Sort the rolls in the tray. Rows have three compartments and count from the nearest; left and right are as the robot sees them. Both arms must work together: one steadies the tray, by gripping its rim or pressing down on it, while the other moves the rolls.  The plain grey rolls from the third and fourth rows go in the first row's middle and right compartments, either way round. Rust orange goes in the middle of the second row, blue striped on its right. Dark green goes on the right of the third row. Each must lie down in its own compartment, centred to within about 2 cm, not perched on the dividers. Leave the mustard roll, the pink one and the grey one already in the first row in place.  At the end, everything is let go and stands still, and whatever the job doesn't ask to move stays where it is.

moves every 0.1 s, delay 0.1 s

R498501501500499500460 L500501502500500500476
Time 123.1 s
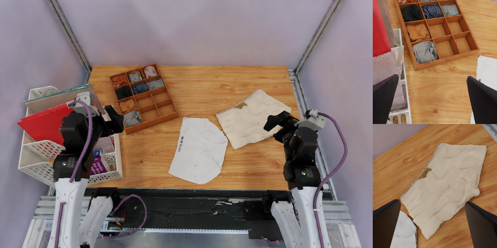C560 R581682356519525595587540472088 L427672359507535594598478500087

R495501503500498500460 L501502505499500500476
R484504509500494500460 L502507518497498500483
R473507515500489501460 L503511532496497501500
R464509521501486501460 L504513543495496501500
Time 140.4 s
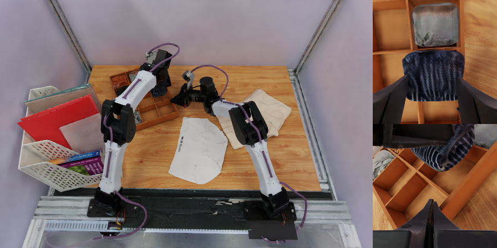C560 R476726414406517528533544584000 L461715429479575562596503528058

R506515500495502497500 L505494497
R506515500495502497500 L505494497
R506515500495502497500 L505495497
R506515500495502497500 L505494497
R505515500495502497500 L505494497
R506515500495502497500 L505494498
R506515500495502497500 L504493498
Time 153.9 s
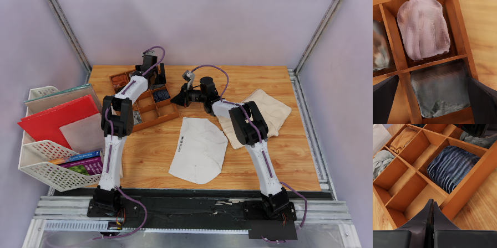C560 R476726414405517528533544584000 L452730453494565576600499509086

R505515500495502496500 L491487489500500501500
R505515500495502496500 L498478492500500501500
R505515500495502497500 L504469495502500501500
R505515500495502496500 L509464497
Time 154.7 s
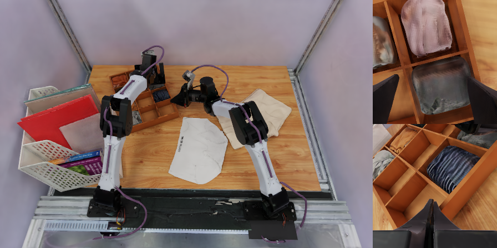C560 R476726414405517528533544584000 L452729451493566575600499509086

R505515500495502496500 L506466504508500499500
R505515500495502496500 L505467504508500499500
R505515500495502496500 L503470503507500499500
R505515500495502496500 L502472502507500499500
R505515500495502497500 L501472502507500499500
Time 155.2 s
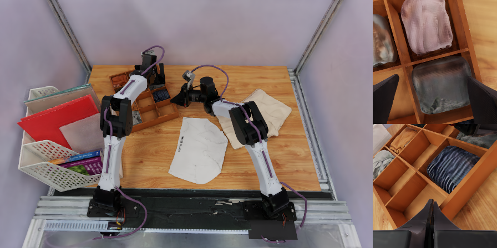C560 R476726414405517528533544584000 L452729450493567574600500509086

R505515500495502496500 L501472502507500499500
R505515500495502496500 L501471501506500499500
R505515500495502496500 L502471501506500499500
R505515500495502496500 L502470500505500500500
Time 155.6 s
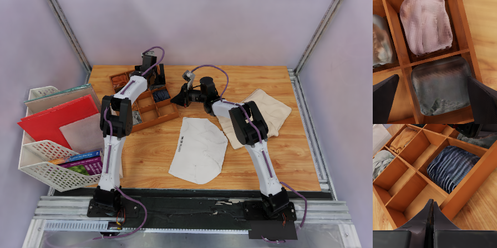C560 R476726414405517528533544584000 L452730451493566575600499509086

R505515500495502497500 L503470500505501500500
R505515500495502497500 L502470500505500500500
R505515500495502496500 L502470500505500500500
R505515500495502496500 L501471500505500500500
R505515500495502496500 L500472501505500500500
R505515500495502497500 L500474502505500499500
R505515500495502496500 L501477505505500499500
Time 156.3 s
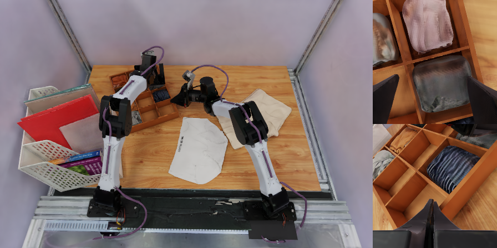C560 R476726414405517528533544584000 L451728450493566575600500509086

R505515500495502496500 L501483505505500499500
R505515500495502496500 L502490505504500499500
R505515500495502496500 L502495505
R505515500495502497500 L502498504
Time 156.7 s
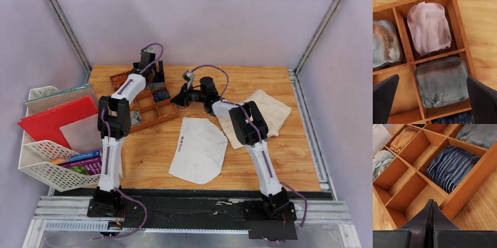C560 R476726414405517528533544584000 L451723450493564576600500509086

R505515500495502496500 L501498504
R505515500495502496500 L501499503
R505515500495502496500
R505515500495502496500
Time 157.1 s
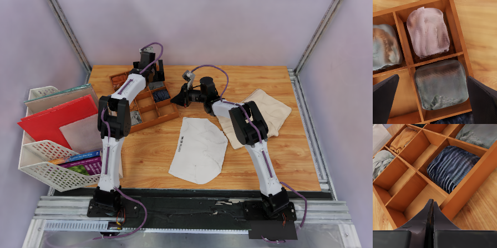C560 R476726414405517528533544584000 L451722451494562578600499509086

R505515500495502497500 L501502499
R505515500495502496500 L500503499
R505515500495502496500 L500502499
R505515500495502496500
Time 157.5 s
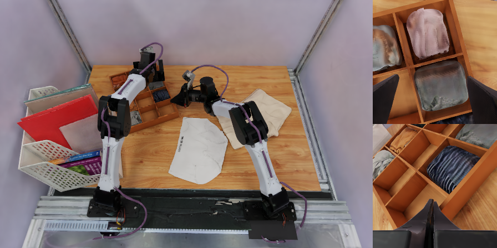C560 R476726414405517528533544584000 L451723451494562578600499509086

R505515500495502497500
R505515500495502496500
R505515500495502496500
R505515500495502496500
R505515500495502496500 L502505499
R505515500495502496500 L503509499498500500500
R505515500495502496500 L502513499
R505515500495502496500 L502516499497500500500
R505515500495502496500 L502521498496500501500
R505515500495502496500 L501525498495500501500
R505515500495502496500 L501529498494500501500
R505515500495502497500 L501533497493500501500
R505515500495502496500 L501534497493500501500
R505515500495502496500 L501535497493500501500
R505515500495502496500 L501534498493500501500
R505515500495502496500 L501534498494500501500
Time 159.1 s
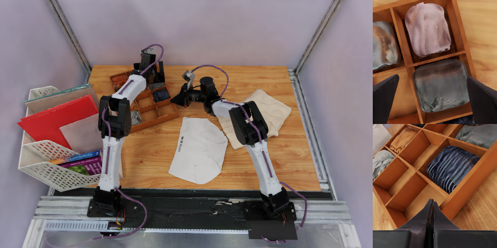C560 R476726414405517528533544584000 L451725451493564577600499509086

R505515500495502496500 L501533500494500501500
R505515500495502496500 L500531502494500501500
R505515500495502496500 L500527502495500501500
R505515500495502496500 L500523502495500501500
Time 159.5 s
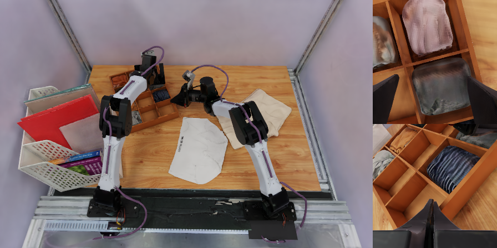C560 R476726414405517528533544584000 L451729451493565576600500509086

R505515500495502496500 L499522500495500501500
R505515500495502496500 L500522500495500501500
R505515500495502496500 L499522499495500501500
R505515500495502496500 L500522499495500501500
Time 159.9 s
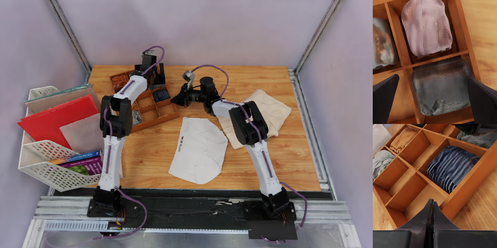C560 R476726414405517528533544584000 L452729451493565576600500509086

R505515500495502496500 L499521498496500501500
R505515500495502496500 L499519496496500501500
R505515500495502496500 L498518495496500501500
R505515500495502496500 L498517495496500501500
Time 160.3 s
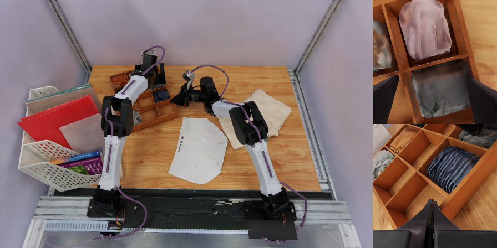C560 R476726414405517528533544584000 L452730452493565576600500509086

R505515500495502496500 L498516495496500501500
R505515500495502496500 L498515495496500501500
R505515500495502496500 L499514495496501501500
R505515500495502496500 L499514495496501501500
R505515500495502496500 L499514495496501501500
R505515500495502496500 L499514495496501501500
R505515500495502496500 L499514495496501501500
R505515500495502496500 L499514495496501501500
R505515500495502496500 L500514495496501501500
R505515500495502496500 L500514495496501501500
R505515500495502496500 L499514495496501501500
R505515500495502496500 L498510493497501501500
R505515500495502496500 L497506490
R505515500495502496500 L496505490
R505515500495502496500 L494504489498501501500
R505515500495502497500 L493502488
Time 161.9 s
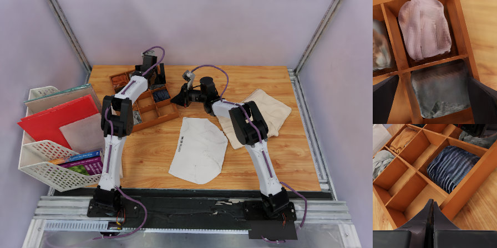C560 R476726414405517528533544584000 L452730452493565576600499509086

R505515500495502496500 L493502488
R505515500495502496500 L492502488496501501500
R505515500495502496500 L493502488496501502500
R505515500495502496500 L493502488496501502500
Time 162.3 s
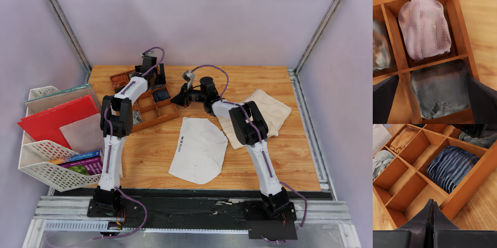C560 R476726414405517528533544584000 L452730452494563577600498509086

R505515500495502496500 L493502488496501502500
R505515500495502496500 L493502488495501502500
R505515500495502496500 L493502488495501502500
R505515500495502496500 L494501490496501502500
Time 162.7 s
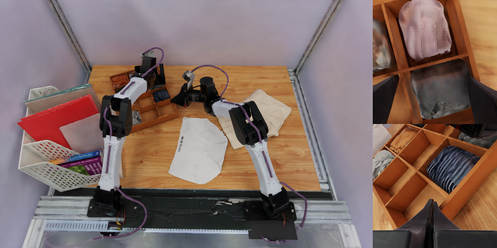C560 R476726414405517528533544584000 L452730452495563578600498509086

R505515500495502496500 L494501491496500502500
R505515500495502496500 L496501493497500502500
R505515500495502496500 L498502496
R505515500495502496500 L500502498
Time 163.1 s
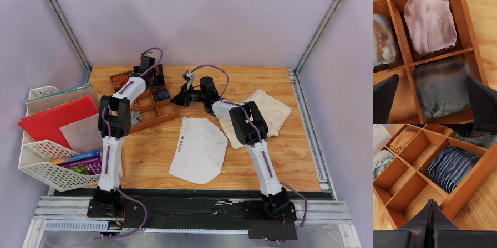C560 R476726414405517528533544584000 L450730450494565576600499509086

R505515500495502496500 L500502498
R505515500495502496500 L500501499
R505515500495502496500
R505515500495502496500 L500496499
R505515500495502496500 L500490500501500500500
R505515500495502496500 L501487501
R505515500495502496500 L502484502503500500500
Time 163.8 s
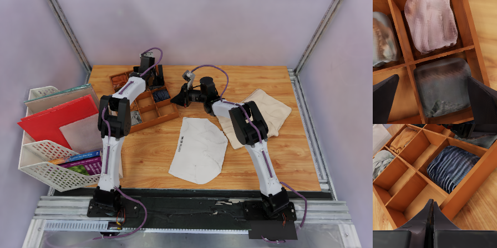C560 R476726414405517528533544584000 L450730450494566575600499508086

R505515500495502496500 L505484504504500499500
R505515500496502497500 L508483507504500499500
R505515500495502496500 L510485509505499499500
R505515500495502496500 L511485510505499499500
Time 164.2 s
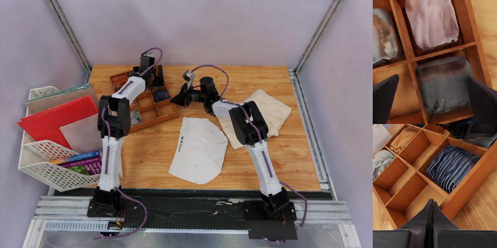C560 R476726414405517528533544584000 L450730449494567574600500508086

R505515500495502496500 L511486512505499499500
R505515500495502496500 L511486513506499499500
R505515500495502496500 L511487513507499498500
R505515500495502496500 L512488515508499498500
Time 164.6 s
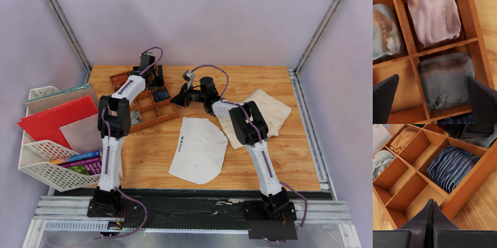C560 R476726414405517528533544584000 L449730447492569572600502509086

R505515500495502496500 L512488516508500497500
R505515500495502496500 L512488516508500497500
R505515500496502496500 L512488516508500497500
R505515500495502496500 L511488515508500497500
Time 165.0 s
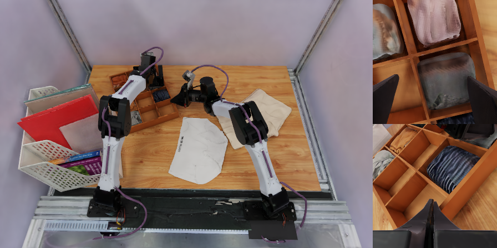C560 R476726414405517528533544584000 L450729447492569572600503509086

R505515500495502496500 L510489513507500497500
R505515500495502496500 L508490511507500497500
R505515500495502496500 L506490509506500497500
R505515500495502496500 L503491507504500497500
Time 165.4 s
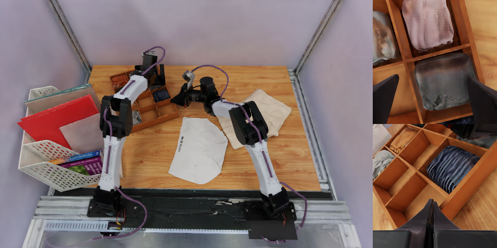C560 R476726414405517528533544584000 L452729449492567574600502509086

R505515500495502496500 L502492505503500497500
R505515500495502496500 L500493503502500498500
R505515500495502496500 L500494503
R505515500495502496500 L500494502
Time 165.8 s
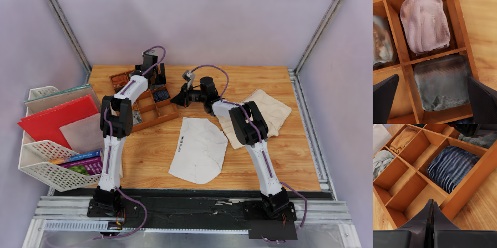C560 R476726414405517528533544584000 L452728450492565575600501509086

R505515500495502496500 L499495502
R505515500495502496500 L499495501
R505515500495502496500 L499495501
R505515500495502496500 L498495501
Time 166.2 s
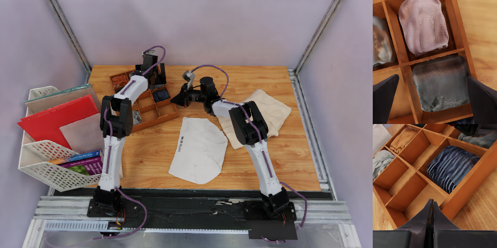C560 R476726414405517528533544584000 L453728450493565576600500509086

R505515500495502496500 L498495501
R505515500495502496500 L498495501
R505515500495502496500 L498495501
R505515500495502496500 L498496501
R505515500495502496500 L499497500
R505515500495502496500 L499498500
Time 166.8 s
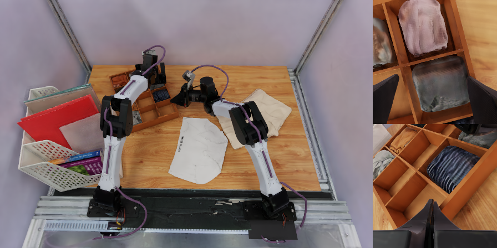C560 R476726414405517528533544584000 L453728451494565576600500509086

R505515500495502496500 L499498500
R505515500495502496500 L499498500
R505515500495502496500 L500498499
R505515500495502496500
R505515500495502496500
R505515500495502496500
R505515500495502496500
R505515500495502496500
R505515500495502496500
R505515500495502496500 L500504499
R505515500495502496500 L499509499498500500500
R505515500495502496500 L499514499
R505515500495502496500 L498517498497500501500
R505515500495502496500 L499519497496500501500
R505515500495502496500 L497519497496500501500
R505515500495502496500 L495519496496500501500
R505515500495502496500 L493519495497500501500
R505515500495502496500 L491518495497500501500
R505515500495502496500 L491517494497500501500
R505515500495502496500 L491512493
R505515500495502496500 L492511493497500501500
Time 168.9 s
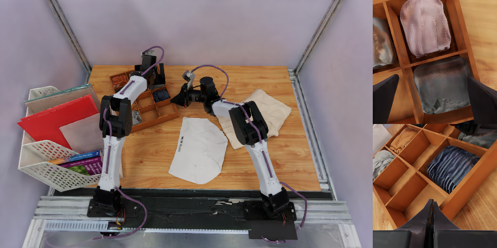C560 R476726414405517528533544584000 L452729451494565576600499508086

R505515500495502496500 L493510492497500502500
R505515500495502496500 L493510493497500502500
R505515500495502496500 L494510492497500502500
R505515500495502496500 L494510492496500502500
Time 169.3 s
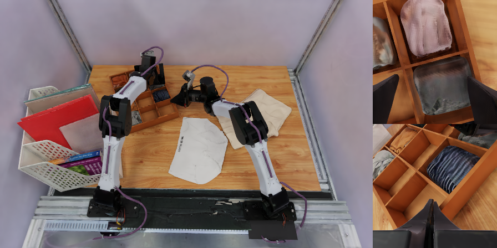C560 R476726414405517528533544584000 L452729451495564576600498508086

R505515500495502496500 L494510492496500502500
R505515500495502497500 L494509493496500502500
R505515500495502496500 L495509493496500502500
R505515500495502496500 L497509495497500502500
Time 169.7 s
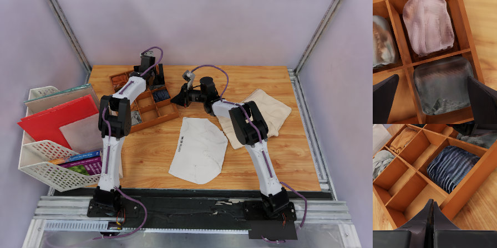C560 R476726414405517528533544584000 L451729451494565576600498509086

R505515500495502496500 L498509495497500502500
R505515500495502496500 L498508496497500502500
R505515500495502496500 L499508496497500502500
R505515500495502496500 L499507496497500501500
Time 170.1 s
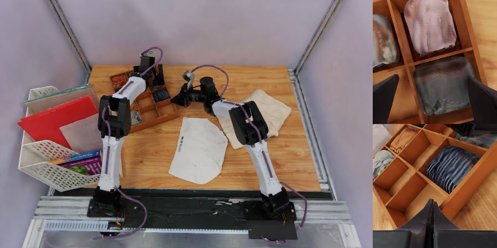C560 R476726414405517528533544584000 L450730450494565576600499508086

R505515500495502496500 L499507496
R505515500495502496500 L499507496
R505515500495502496500 L499507497
R505515500495502496500 L499506497
R505515500495502496500 L499506497
R505515500495502496500 L499506497
R505515500495502496500 L499506497
R505515500495502496500 L499505498
R505515500495502496500 L499504498
R505515500495502496500 L500504499
R505515500495502496500 L500504499
R505515500495502496500 L500503499
R505515500495502496500 L500503500
R505515500495502496500 L500503500
R505515500495502496500 L500503500
R505515500495502496500 L500503500
R505515500495502496500 L500503500
R505515500495502496500 L500503500
R505515500495502496500 L500502500
R505515500495502496500 L500502500
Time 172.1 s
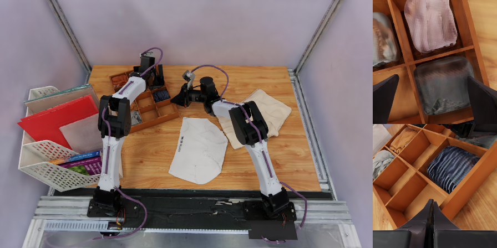C560 R476726414405517528533544584000 L450730450494566575600500508086

R505515500495502496500 L500502500
R505515500495502496500 L499501500
R505515500495502496500 L497500500
R505515500495502496500 L497494500502500500500
R505515500495502496500 L497488500
R505515500495502496500 L498483500504500499500
R505515500495502496500 L498478500505500499500
R505515500495502496500 L498478501505500499500
R505515500495502496500 L497479500504500499500
R505515500495502496500 L498480500504500499500
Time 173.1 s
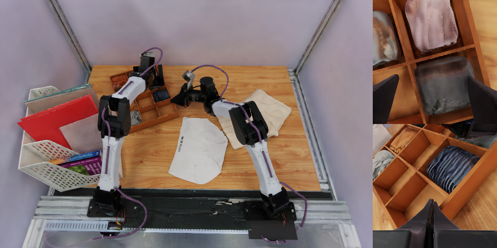C560 R476726414405517528533544584000 L450730449494566575600500508086

R505515500495502496500 L498480500504500499500
R505515500495502496500 L498480500504500499500
R505515500495502496500 L498480500504500499500
R505515500495502496500 L498480501504500499500
R505515500495502496500 L499482503504500499500
